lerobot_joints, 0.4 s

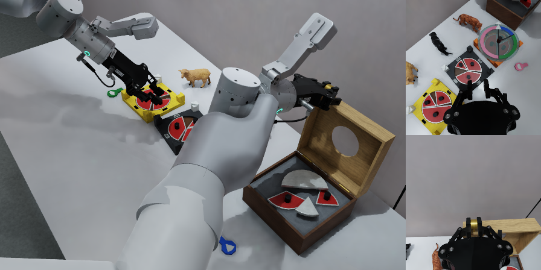R joints 72 26 -74 -66 84 16 -37, 747 -160 231, 94 3 -35, 3 -100 0, 12. L joints -86 55 102 -98 -88 31 3, 531 122 131, 52 -48 -71, -68 -74 1, 22. Camera 203 -529 717, 41 58 -70, 82 -57 0
{"right_j1.pos": 71.7, "right_j2.pos": 26.3, "right_j3.pos": -74.1, "right_j4.pos": -66.1, "right_j5.pos": 84.3, "right_j6.pos": 15.6, "right_j7.pos": -36.9, "right_grip.pos": 17, "left_j1.pos": -85.8, "left_j2.pos": 54.9, "left_j3.pos": 101.7, "left_j4.pos": -98.0, "left_j5.pos": -87.8, "left_j6.pos": 30.6, "left_j7.pos": 3.2, "left_grip.pos": 31}

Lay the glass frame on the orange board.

{"right_j1.pos": 71.9, "right_j2.pos": 25.9, "right_j3.pos": -74.2, "right_j4.pos": -65.2, "right_j5.pos": 84.2, "right_j6.pos": 15.6, "right_j7.pos": -36.6, "right_grip.pos": 42, "left_j1.pos": -85.8, "left_j2.pos": 54.9, "left_j3.pos": 101.7, "left_j4.pos": -98.0, "left_j5.pos": -87.8, "left_j6.pos": 30.6, "left_j7.pos": 3.2, "left_grip.pos": 31}
